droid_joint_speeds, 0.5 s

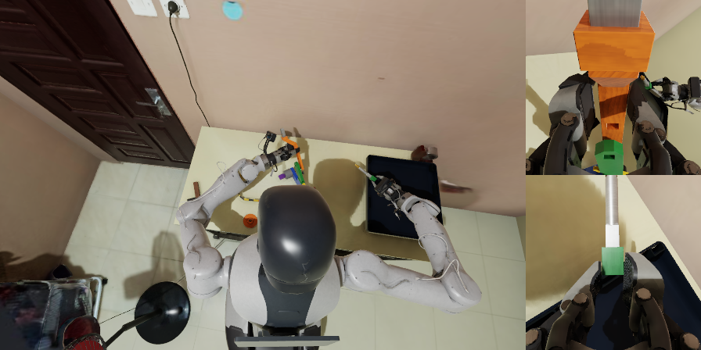R joints 3 16 -20 -96 -54 -30 -23, 391 -469 139, 74 48 -46, 66 -64 40, 20. L joints 34 -67 -26 -78 -9 -16 -11, 526 -94 206, 42 -91 -1, -61 -29 73, 27. Camera 26 56 1227, 34 1 -94, -1 -100 -1

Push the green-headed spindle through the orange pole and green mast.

[0.03, -0.49, 0.02, 0.31, -0.48, -0.03, -0.45, 1.00, 0.00, 0.00, 0.00, 0.00, 0.00, 0.00, 0.00, 1.00]
